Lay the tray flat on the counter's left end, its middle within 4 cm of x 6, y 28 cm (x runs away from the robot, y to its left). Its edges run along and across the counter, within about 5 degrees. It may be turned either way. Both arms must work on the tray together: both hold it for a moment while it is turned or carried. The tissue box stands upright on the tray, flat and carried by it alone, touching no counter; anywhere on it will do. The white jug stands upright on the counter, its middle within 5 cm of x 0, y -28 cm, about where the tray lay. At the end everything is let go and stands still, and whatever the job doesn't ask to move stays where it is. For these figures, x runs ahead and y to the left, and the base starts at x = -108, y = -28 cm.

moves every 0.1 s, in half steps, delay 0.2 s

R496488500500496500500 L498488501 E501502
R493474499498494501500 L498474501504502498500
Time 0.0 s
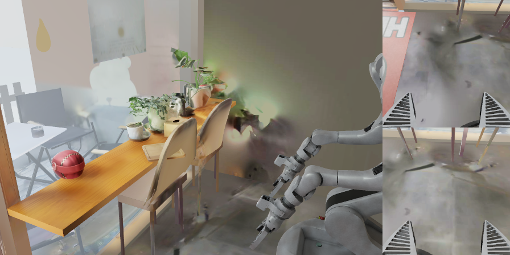C520 R614740641455587517538501593119e718631588 L571740541456588519540501592119e673632484 E500530

R487444499496486500500 L496444500508504499490
R482422499495480498500 L495422498510504498491
R474400505496474500500 L493402499512504497486
R469388505494472501500 L494392501513504494491
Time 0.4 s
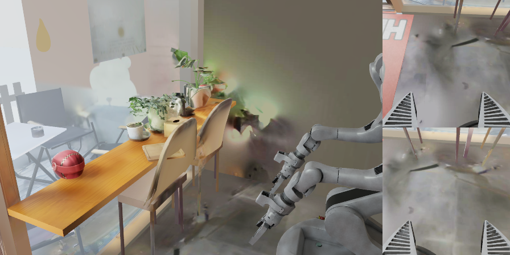C520 R613733641454588513532503595119e719632593 L570732542456587523541497591111e673631482 E500530

R469382509494472501500 L491388500514506496486
R467382510496472500500 L488384503514506496491
R470382511496472500500 L486384502514506496486
R474384520499472498500 L485382500514506496491
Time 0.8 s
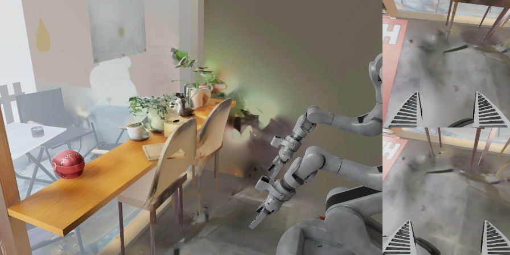C520 R607711640452588498513509599119e718632610 L569711542460586532544487589092e671630475 E500530

R475368524498468494500e469400716 L484368487512506497486e405420360
R474348531496464495500e455380709 L482340484515508495491e399406363
R472336541498464496500e445366685 L480318485517510495486e400398373
R475388554504480500500e466400617 L483348486514508496492e415404393
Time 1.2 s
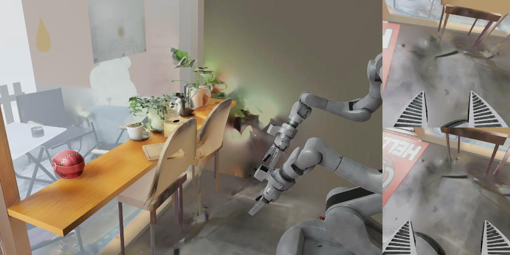C520 R602694636454587484495515599119e715624636 L568698544463584540546479586073e663624464 E500530

R471404543503486503500 L483340486514508496500e422408410
R473402509496478500500 L482338484514508496491e427404422
R465378515494474502500e453394573 L479340487514508498491e434398428
R461370526497474503500e454386566 L476352489513506499485e442392436
